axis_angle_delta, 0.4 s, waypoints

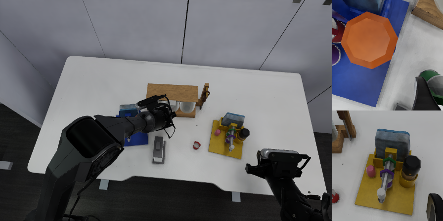R 255 -261 228, 76 2 -65, 2 -100 -1, 12. L 385 92 88, 30 15 -94, 49 -87 2, 27. Camera 83 24 858, 42 4 -91, 9 -100 0

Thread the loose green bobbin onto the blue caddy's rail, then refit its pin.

right position: 0.0 0.0 0.0; rotation: -0.18 0.33 -0.93 0.1; gripper: 0.5
left position: -7.1 5.4 6.3; rotation: -0.07 0.52 -0.85 13.0; gripper: 2.1
